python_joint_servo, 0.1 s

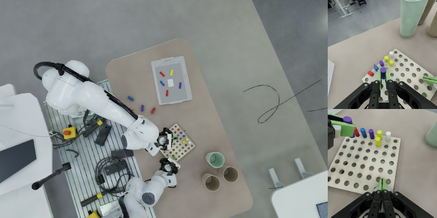R joints 17 1 16 -166 2 205 0, 420 -152 30, 55 34 -76, 53 -85 0, 0. L joints -20 10 -27 -128 103 153 -110, 475 -35 97, 76 -22 -61, -36 -92 -12, 12. Camera 406 -19 1437, 5 13 -99, 94 -35 0
right.servo_j([0.296, 0.010, 0.274, -2.895, 0.033, 3.579, -0.006])
right.gripper.move(0.000)
left.servo_j([-0.348, 0.166, -0.463, -2.237, 1.791, 2.678, -1.926])
left.gripper.move(0.012)

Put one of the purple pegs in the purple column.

right.servo_j([0.296, 0.015, 0.274, -2.895, 0.034, 3.578, -0.008])
left.servo_j([-0.355, 0.223, -0.461, -2.223, 2.071, 2.633, -2.203])
left.gripper.move(0.000)
